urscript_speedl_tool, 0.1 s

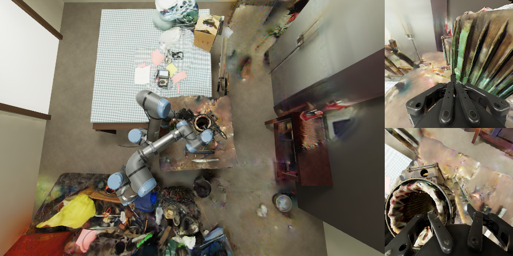R 140 1206 154, 16 96 23, 55 11 -83, 75. L 34 1309 312, 92 40 1, 1 1 -100, 0. Camera 1391, 0 99 15, 100 0 0

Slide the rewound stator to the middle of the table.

speedl(in_tool([0.003, 0.013, -0.004, 0.00, 0.00, 0.00]), a=5) # right
rq_move(38) # right
speedl(in_tool([0.002, 0.008, 0.006, 0.03, -0.01, 0.00]), a=5) # left
rq_move(255) # left
